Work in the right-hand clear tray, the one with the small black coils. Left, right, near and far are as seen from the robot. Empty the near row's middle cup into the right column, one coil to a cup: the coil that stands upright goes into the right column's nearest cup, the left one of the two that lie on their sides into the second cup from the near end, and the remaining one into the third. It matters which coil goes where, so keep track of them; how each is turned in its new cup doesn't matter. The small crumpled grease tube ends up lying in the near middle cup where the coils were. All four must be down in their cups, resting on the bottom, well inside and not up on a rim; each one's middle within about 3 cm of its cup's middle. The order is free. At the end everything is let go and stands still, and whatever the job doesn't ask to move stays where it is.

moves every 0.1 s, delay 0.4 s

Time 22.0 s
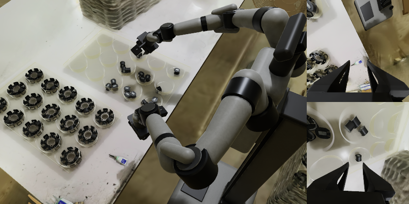C555 R492758508463590521433458561038e590682480 L495749380500600501551501414045e532654309

R524506454483508495500 L484510493500524500500
R521503455485507496500 L482510491500524500500
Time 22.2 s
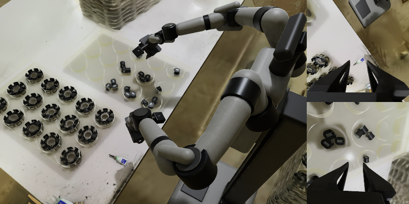C555 R496757498466593513435466568039e594681482 L492751376500600500537500407045e532654309

R522504456487506496500 L482511491500524499500
R520505462490505497500 L480512490500523499500
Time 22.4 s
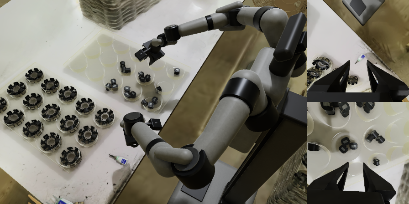C555 R502758488470595503437478574039e596682483 L488752374500600499520499402045e530656309

R517504469492504498500 L479513490500523499500e487517517
R512503479495503498500 L481512491500519499500e488516516
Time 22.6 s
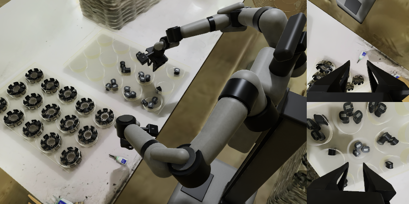C555 R506759478473596493440489579039e598683483 L484754372500600499503499400045e528658311

R510503485497502498500 L483510494501515499500
R505501493 L490504500502507500500
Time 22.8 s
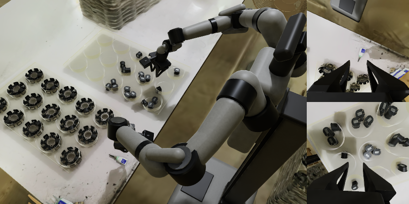C555 R510759469475596485443498582039e600686484 L480755369499600499486499401045e526661313

R502500498 L500505500
R500500503 L504503500
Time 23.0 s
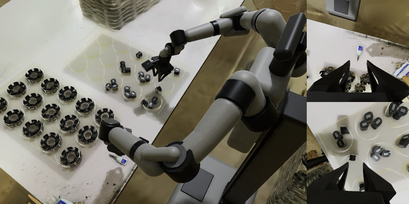C555 R513760463475595481445503583039e602688484 L475758366500600498471498404045e524664316

R500500503 L503503500
R500500502 L502503501
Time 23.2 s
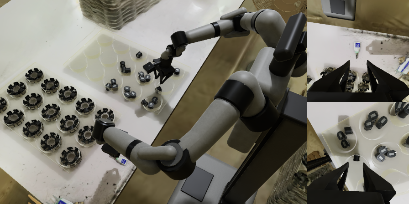C555 R514760460476595479445505584039e603690483 L471758365499600499462499407045e522667318

L502502501
L502501500
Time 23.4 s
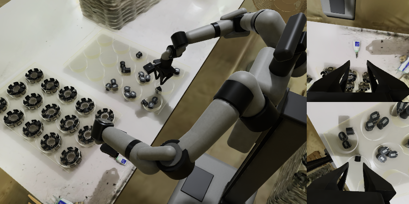C555 R515760460476595479445505584039e603690483 L471759365499600500461499408045e522667319

hold
hold
hold
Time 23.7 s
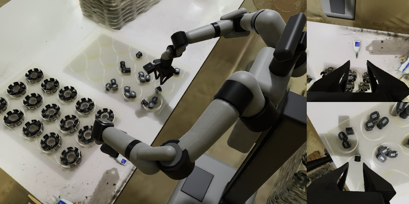C555 R515760460476595479446505584039e603690483 L471759365499600500462499408045e522667318

R500509500499498500500 L503511500500501500500
R500519500498497499500 L507523500
